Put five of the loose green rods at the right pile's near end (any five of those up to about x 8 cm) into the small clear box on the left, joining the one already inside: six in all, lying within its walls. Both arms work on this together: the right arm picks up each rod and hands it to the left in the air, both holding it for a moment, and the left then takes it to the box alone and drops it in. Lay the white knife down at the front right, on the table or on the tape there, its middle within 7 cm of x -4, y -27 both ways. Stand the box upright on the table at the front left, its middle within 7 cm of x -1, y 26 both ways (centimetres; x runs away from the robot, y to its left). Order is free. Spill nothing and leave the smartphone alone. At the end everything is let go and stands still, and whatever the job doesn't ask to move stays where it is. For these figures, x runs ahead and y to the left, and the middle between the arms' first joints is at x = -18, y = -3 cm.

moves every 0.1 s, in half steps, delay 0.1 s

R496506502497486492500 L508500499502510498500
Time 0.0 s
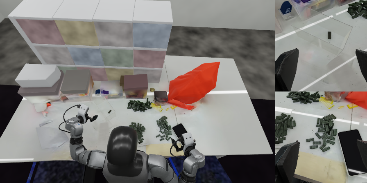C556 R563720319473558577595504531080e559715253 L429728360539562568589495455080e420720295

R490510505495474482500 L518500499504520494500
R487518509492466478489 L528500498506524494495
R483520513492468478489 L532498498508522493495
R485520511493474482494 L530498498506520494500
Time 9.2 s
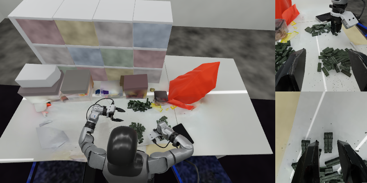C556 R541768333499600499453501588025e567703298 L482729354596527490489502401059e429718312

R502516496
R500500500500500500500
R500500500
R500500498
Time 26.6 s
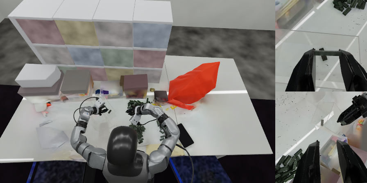C556 R486727360429567518437426525023e551698319 L448747379557566549567498425031e421709310

R533502544475550512500e515494491
R539508543473554512500e515494491
R549514543471558510500e517494489
R559522538469562508500e517494489
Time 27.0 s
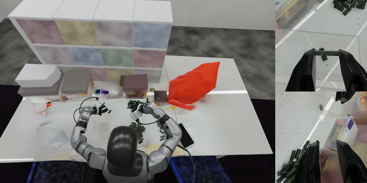C556 R492728367432567530454429553023e553697317 L448747379557566549567498425031e421709310

R566530531466562504500e517494489
R574538525464564503500e517492489
R581546514462564499500e517492489
R588552504460566497500e517492487
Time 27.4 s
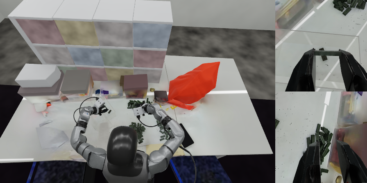C556 R502733372443572539479441578023e556696315 L448747379557566549567498425031e421709310

R593556489459564493500e517492487
R597558477459562491500e517492487
R598560463457560487500e515492487
R595558451457558485500e515492487
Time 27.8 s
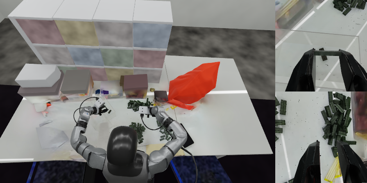C556 R518743370461584538509462592023e559695313 L448747379557566549567498425031e421709310

R594554441459554483500e513492487
R591550433459550481500e513492487
R585544428460546481500e513494487
R577536424462542481500e511494489
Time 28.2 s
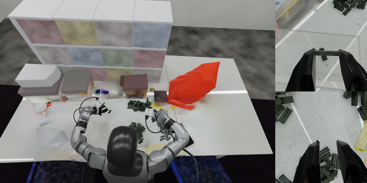C556 R532752360480595525535483592023e561694311 L448747379557566549567498425031e421709310

R569528425464538481500e511494487
R561520427469532482500e509494489
R551516436473528484500e509494491
R546510444477522486500e507494491
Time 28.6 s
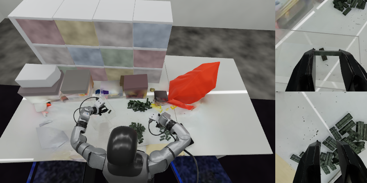C556 R542757348493599508552497585023e562693310 L448747379557566549567498425031e421709310

R533508457481516489500e506496494
R524502474489510493500e506496494
R515502485494506496500e504498496
R512500493
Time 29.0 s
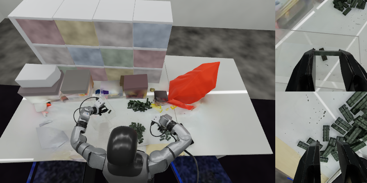C556 R546758342499600499559501581023e563693309 L448747379557566549567498425031e421709310

R510500495
R510500497
R510500497
R510500497
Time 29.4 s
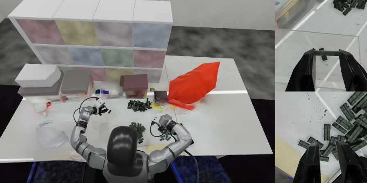C556 R547758341499600498559502581023e563692309 L448747379557566549567498425031e421709310

R508500499
R506500500
R504500500
hold
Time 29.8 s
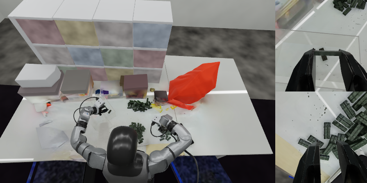C556 R547758341499600498560502580023e563693309 L448747379557566549567498425031e421709310

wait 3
R502512502 L500502500
R502524502 L500504500
R500532502 L500506500
R496526504 L500506500
R496524506502500500500 L502512498
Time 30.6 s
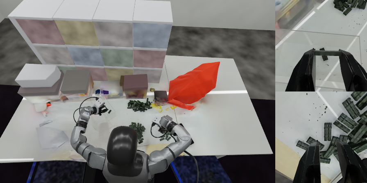C556 R548762340499600497560503580023e563695309 L447747379557565550567499426031e421710310

R498528506 L504520498
R496524502 L504518498
R498520504 L502522498
R498518504 L502524498
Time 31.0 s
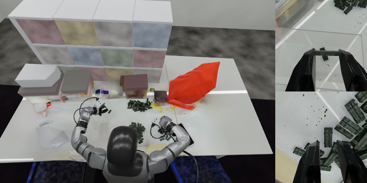C556 R548766340499600497561503579023e562697309 L447749379557565550567499425031e421710310

R496518504 L504524496
R498514502 L504520496
R498508502 L504514496
R496504502 L504512498
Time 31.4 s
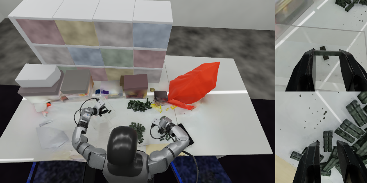C556 R548768341499600498561503579023e561699309 L447751379557565550567499425031e422711310

R496502502502498500477 L502508496498500500515
R496502500502498500477 L502508496498500500515
R494502498500498500490 L504506496500500500513
R494502498500500500490 L504506498
